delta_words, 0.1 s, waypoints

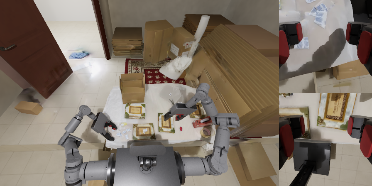R 329 997 509, -16 98 13, 99 15 5, 106. L -257 1225 439, 48 86 -18, -14 -12 -98, 106. Camera 1256, 1 77 64, 100 -2 0

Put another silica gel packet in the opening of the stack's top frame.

R left 2 down 2 near 2 tipright 1 close 1 L left 12 tipaway 0
